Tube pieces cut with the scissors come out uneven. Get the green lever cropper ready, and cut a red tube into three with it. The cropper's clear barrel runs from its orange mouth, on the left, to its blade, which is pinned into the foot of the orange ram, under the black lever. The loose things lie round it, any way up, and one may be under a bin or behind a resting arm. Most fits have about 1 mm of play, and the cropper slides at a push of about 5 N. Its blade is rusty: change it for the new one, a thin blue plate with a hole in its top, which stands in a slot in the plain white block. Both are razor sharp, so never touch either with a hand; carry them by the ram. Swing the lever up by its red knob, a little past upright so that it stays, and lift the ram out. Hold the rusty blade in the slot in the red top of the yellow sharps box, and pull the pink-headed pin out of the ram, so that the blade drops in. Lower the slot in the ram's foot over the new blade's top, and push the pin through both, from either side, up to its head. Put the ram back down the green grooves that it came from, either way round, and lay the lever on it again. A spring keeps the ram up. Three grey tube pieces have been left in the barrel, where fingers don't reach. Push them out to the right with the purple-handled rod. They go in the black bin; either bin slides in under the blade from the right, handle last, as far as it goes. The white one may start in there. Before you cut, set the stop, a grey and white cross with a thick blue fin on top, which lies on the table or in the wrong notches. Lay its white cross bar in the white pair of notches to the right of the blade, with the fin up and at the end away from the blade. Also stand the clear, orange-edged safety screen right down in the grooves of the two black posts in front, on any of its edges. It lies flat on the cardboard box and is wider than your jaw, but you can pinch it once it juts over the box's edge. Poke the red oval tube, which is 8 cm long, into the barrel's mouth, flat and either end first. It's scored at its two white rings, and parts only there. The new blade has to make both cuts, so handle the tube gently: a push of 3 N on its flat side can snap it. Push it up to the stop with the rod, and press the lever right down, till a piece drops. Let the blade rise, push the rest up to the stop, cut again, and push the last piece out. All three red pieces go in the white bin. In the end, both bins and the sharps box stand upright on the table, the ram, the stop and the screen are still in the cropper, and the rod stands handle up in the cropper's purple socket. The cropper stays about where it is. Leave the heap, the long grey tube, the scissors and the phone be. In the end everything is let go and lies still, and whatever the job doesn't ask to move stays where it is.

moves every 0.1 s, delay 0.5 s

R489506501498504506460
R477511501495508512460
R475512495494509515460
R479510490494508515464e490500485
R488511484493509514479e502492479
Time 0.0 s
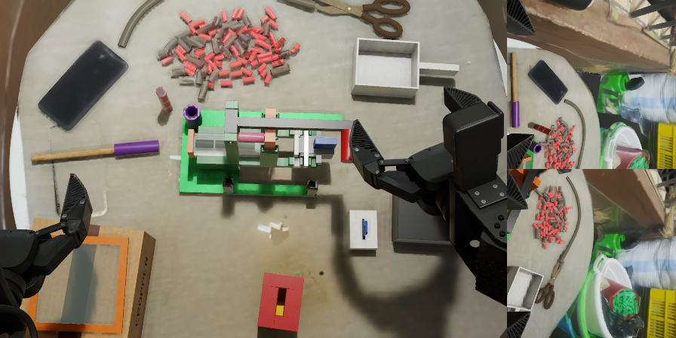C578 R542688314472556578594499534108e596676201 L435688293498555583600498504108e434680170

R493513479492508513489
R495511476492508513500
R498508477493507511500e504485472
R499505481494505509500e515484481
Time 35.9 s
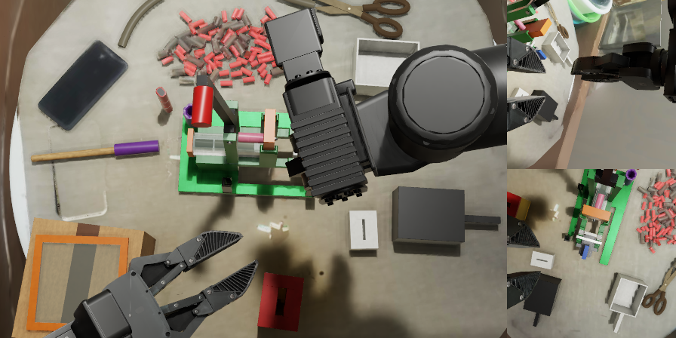C578 R527687291517598512594480527029e597604286 L498680267581534548551500414030e404657163

R517511475503489494500 L500500501508503505500
R518516474503489494500e481492508 L500500501516506509500
R518516473502490494500e476491509 L501501498515507509500
R521518481499487494500 L501503497523511515500
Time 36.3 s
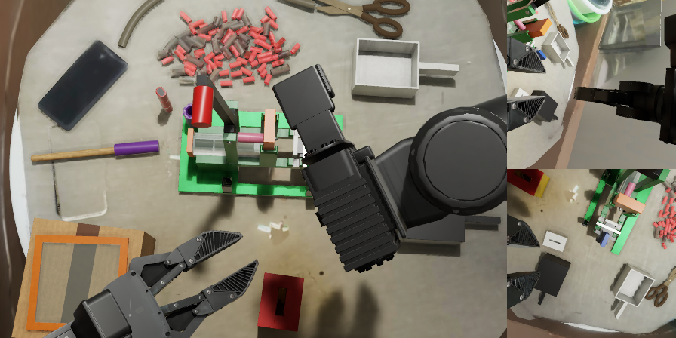C578 R536687282524595520587470538029e598600285 L498680267581534548551500414030e402656164

R525523486496485494500 L500502498534515521500
R519516491497491496500 L501502498523511514500
R520516495494491497500e497482497 L500503498524511515500
R523521500492486497500e500476494 L500501500536515522500
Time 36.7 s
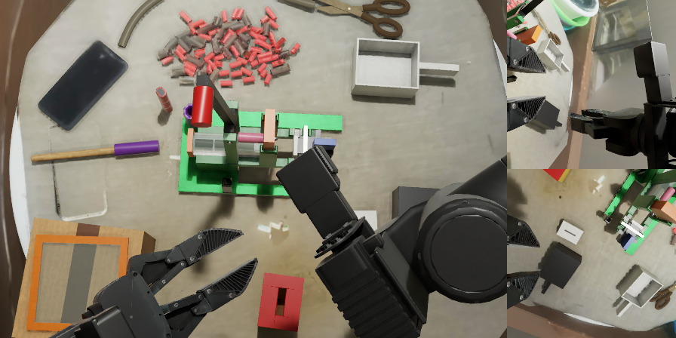C578 R543693271528591530577460550029e593597287 L498680268580533549545520413030e398653166

R530520511493485495500 L500502499540517525500
R529520511491486496500 L500501500540517525500
R527519515490487497500 L500501500540518525500
R526519516490488498500 L500499500541518524500
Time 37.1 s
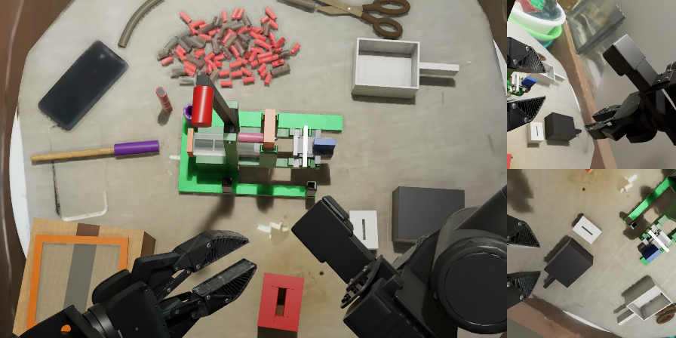C578 R550701266526592528564462566029e591595287 L498680268581533549519564426030e392648171

R525519518490488498500 L499499501541517524500
R526519518489488497500 L500500500540517524500
R525518519489488497500 L501498500540517524500
R525518518490488498500e513511497 L501498500540517524500
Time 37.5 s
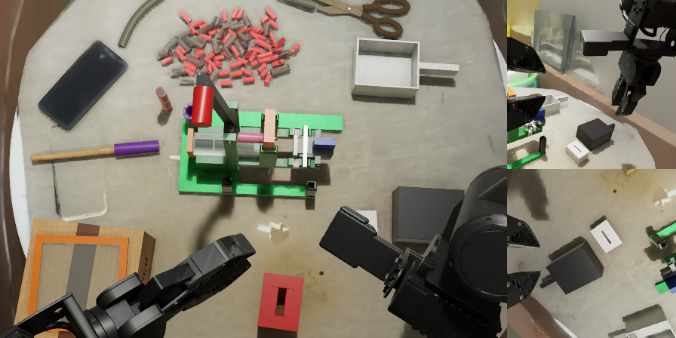C578 R561710269525595521545470584030e594590285 L498680267580534549474594478030e387644177

R525520516490488498500e514515497 L501498499540517524500
R521521512490490499500 L501498499536515521500
R514515509493493499500 L502498498523510513500
R511514503496497499500 L502499498512506507500
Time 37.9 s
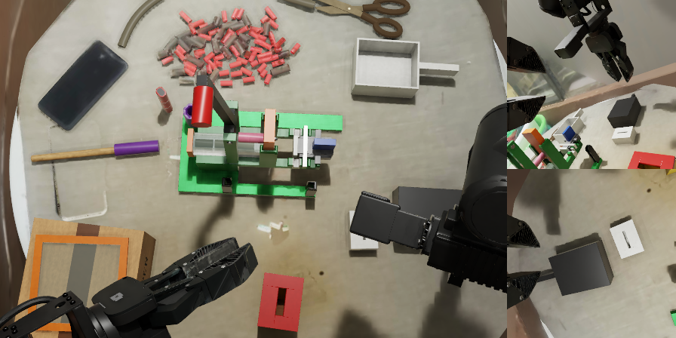C578 R569717275524596511528482594030e596589283 L498681268580534549446577535030e385641180

R509516501 L501498499509504505500
R507516499498499500500 L501498500508503504500
R505513499 L501499499506503503500
R504510499e504512500 L501499499505502503500
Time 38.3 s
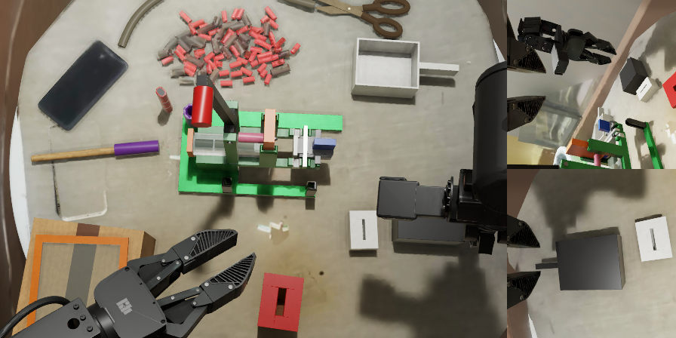C578 R578725282525597501511496599030e599593283 L498681268580534549442526577030e384639181

R504509499499499499500e505511500 L501498500504501502500
R503508499 L501498500503501501500
R502507500 L501499500503502502500
R502506500 L500499500503502502500e498496504
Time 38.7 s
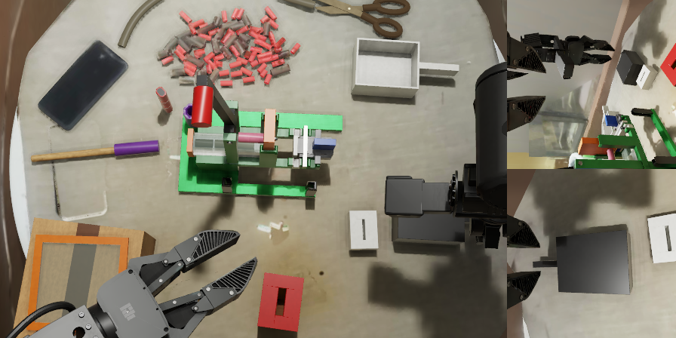C578 R581731283525597499508499600030e599596284 L498681268580534549445511583030e384639182

R502506499 L500498501504501502500e497496504
R502505499499500500500 L500499501503500501500
R501502499
hold
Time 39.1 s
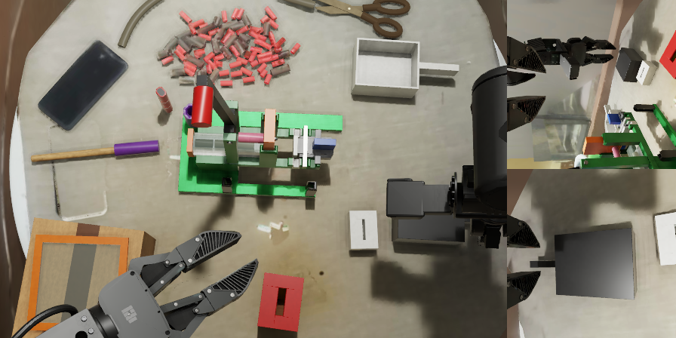C578 R583734283527596499507500600030e600600284 L498681267580534549447504585030e384638182

hold
hold
hold
hold
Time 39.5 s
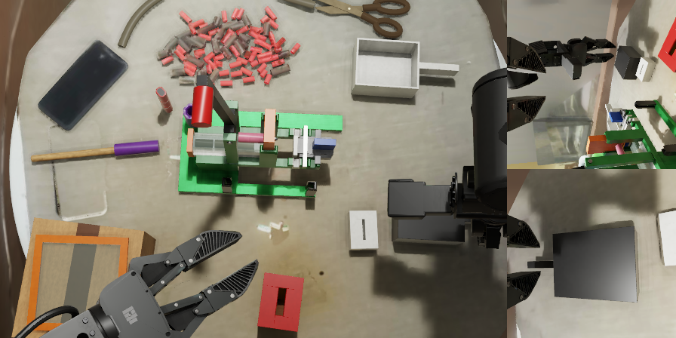C578 R583736283527596498507500600030e600601284 L498680267580534549448500585030e383637183

R502510500500500501494
R504520500501500501494
R508524498500500500495
R508524497
R506517498
R504510498
R501504499500500500476
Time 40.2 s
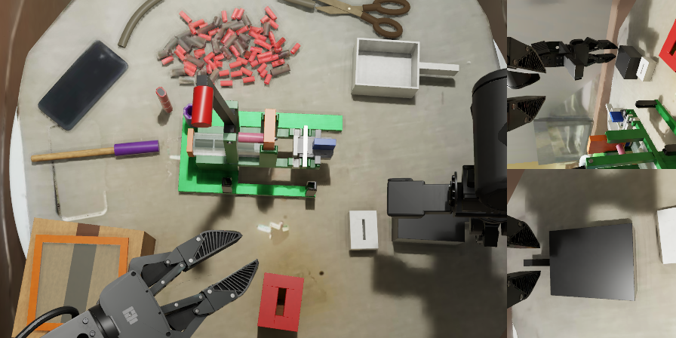C578 R584740284525597499507499600026e600603285 L498680268580534549448500585030e383637183

R500501500500500500476e504504498
R500501500500500500485
R500501499500500500491
R501500499500500500491
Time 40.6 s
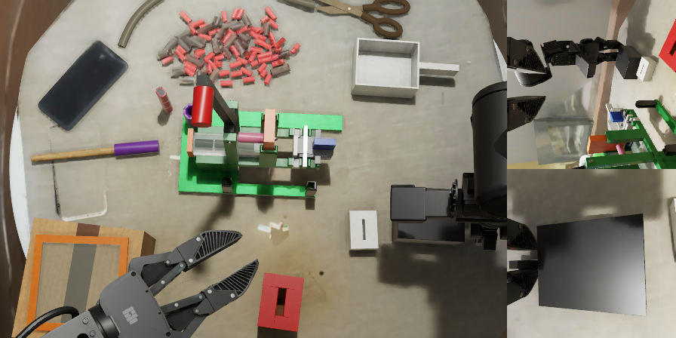C578 R586746283525597498507500600024e599608285 L498680268580534549448500585030e383637183

R501500499500500500491
R501494499
R501488499
R499476501
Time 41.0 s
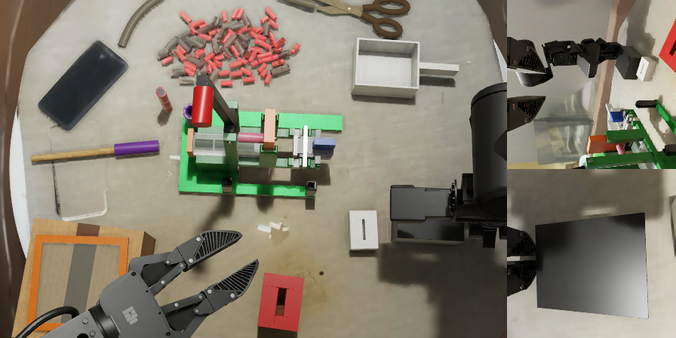C578 R586747283526597499506500600010e600609285 L498680268580534549448500585030e383637183

R496467501500499501491
R496475503
R487480504500496503491
R478479504499493505491e507487493
R474477506500492506491e507486492
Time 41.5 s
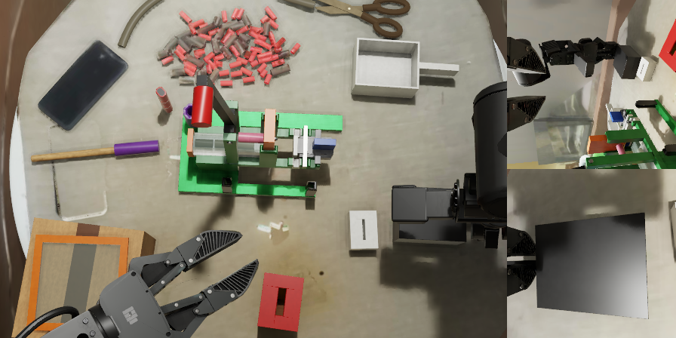C578 R586742283526597498506500600010e601606284 L498680268580534549448500585030e383637183

R472479506500492507491
R470479506499491507491
R469480506499490507491 Le498497504
R469479506500490506491 Le498497504
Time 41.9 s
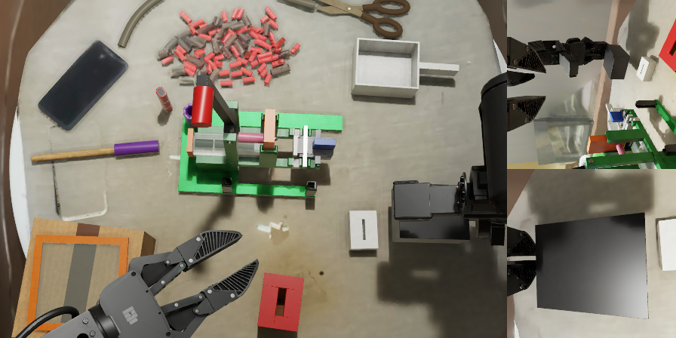C578 R582734283523597498502502600010e603599282 L498680268580534549448500585030e383637183

R469478505500490506491
R469478506500490506491e501488495
R470478506500491506491e501489495
R470477504500491506491
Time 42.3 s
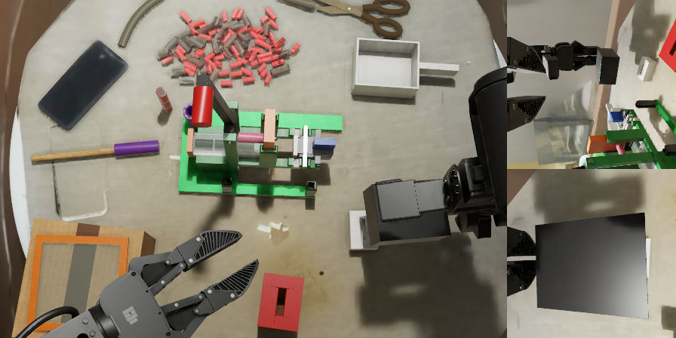C578 R571725285514599498489503599010e604593280 L498680267580534549448500585030e383637183

R471477504500491505491
R471476505500491505491
R470476505500491505491
R473478504500492504491
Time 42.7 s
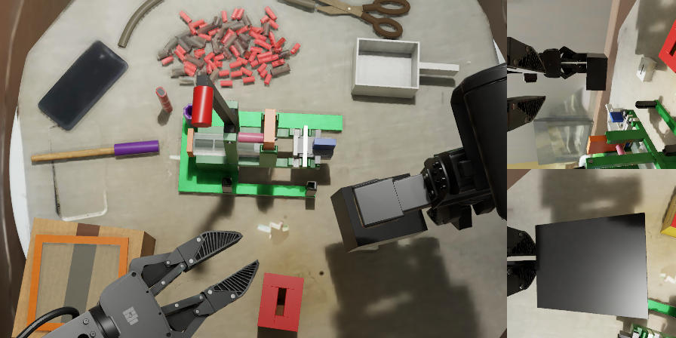C578 R558717286506600498475503597010e603587278 L498680267580534549448500585030e383637183

R482485503501494503491
R486488503501495502491e501498498 L504502502500501500540
R486488501500496502491 L507504504500501500540
R486489501500497502491 L508503505500500500540
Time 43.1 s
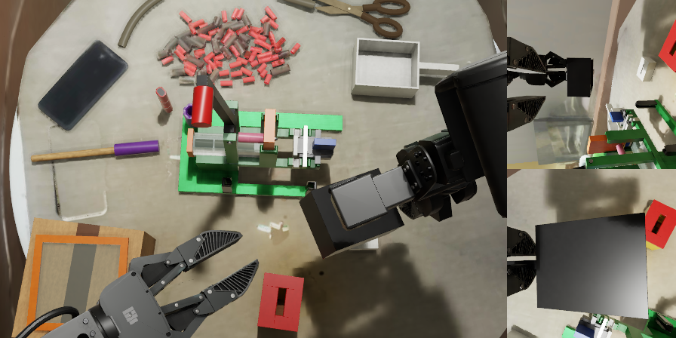C578 R545707287498600496461503592010e601581277 L498680267580534549448500585030e383637183

R489491501500497502491 L507502504500500500540
R491492502500497502491 L506501503500500500533
R492493503 L505501502500500500521
R493494502501498501491 L504501502500500500509e501504504
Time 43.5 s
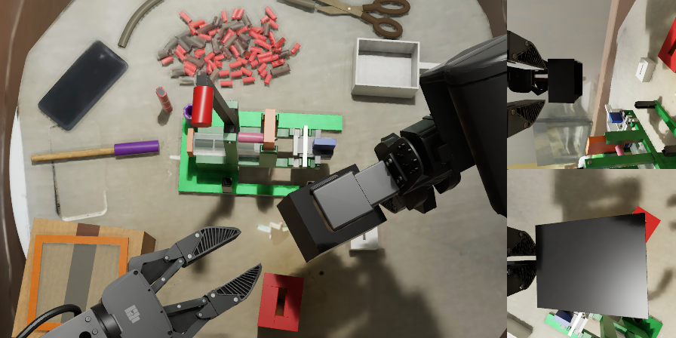C578 R540702288496600496454502589010e600579276 L499681268581534548448500586049e383639183

R494495501 L504501501e501503504
R494495501500498501491 L503501502
R494495501 L503501502
R495496502 L502501501
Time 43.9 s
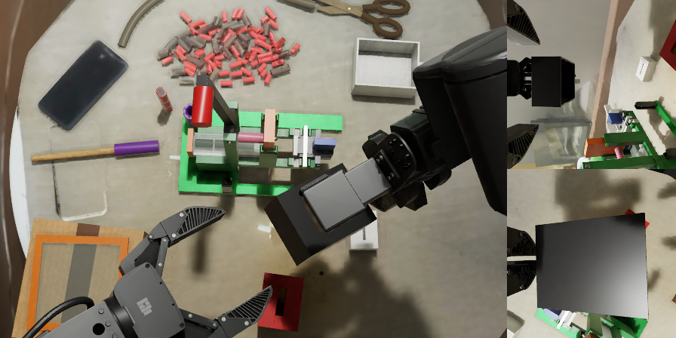C578 R535698288493600495451501587010e600577276 L501682270580534549448500585100e386645184

R497497501
hold
hold
hold
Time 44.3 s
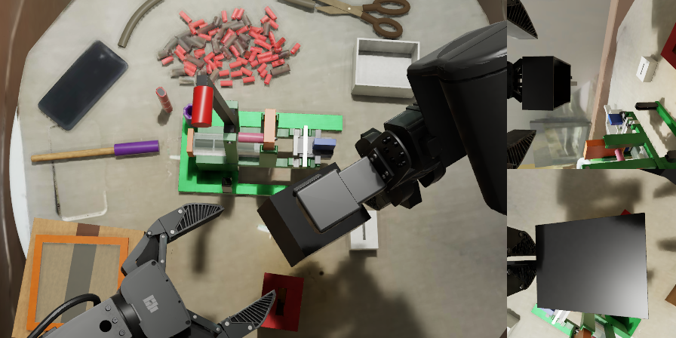C578 R533697288493600495449501586010e599577276 L503683270580534549448500585102e387647185

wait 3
L508503505500500500494
L514506509500500500494
L513503509500500499495
L511502507
L509503506
L508502505
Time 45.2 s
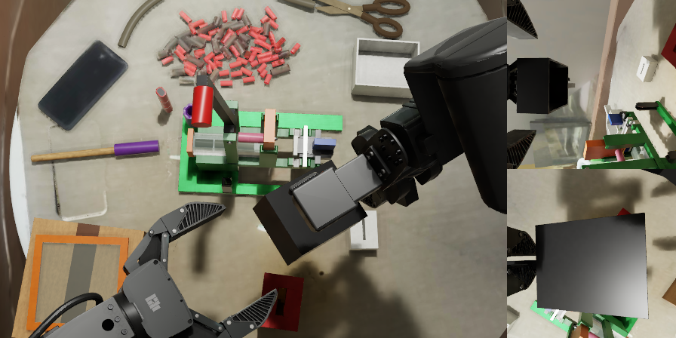C578 R532696288493600495449500586010e599576276 L504684271580535549448500586101e388650186

L506502504
L506501504
L506502504
L504501503
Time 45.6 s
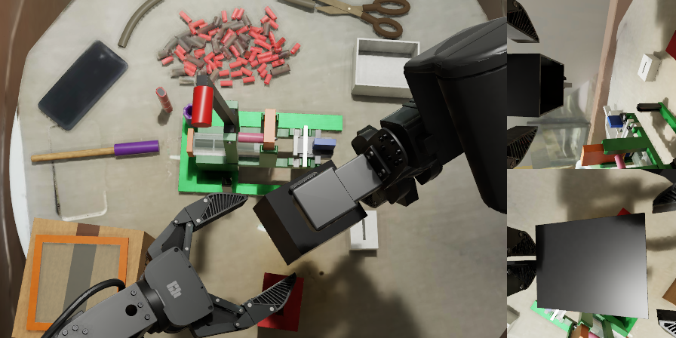C578 R532696288493600495449500586010e599576276 L508685274580534549448501585096e393657188

L503501502
L504501503e501502507
L503501502500501500460e500501506
L501500501500501500460
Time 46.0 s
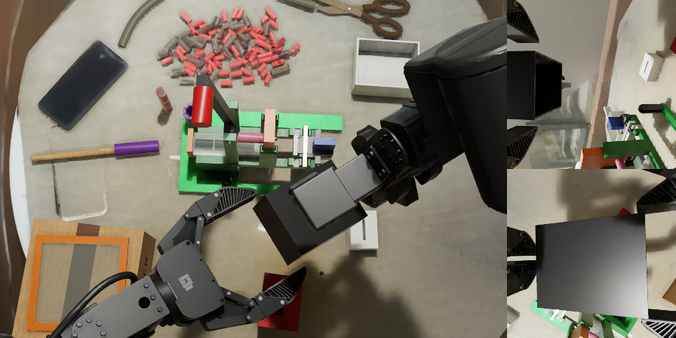C578 R532696288493600495449500586010e599576276 L511686275580534549448501585096e395661189

L500499500500500500460
L500499500500500500460
L500499500500500500460
L500499500500500500460
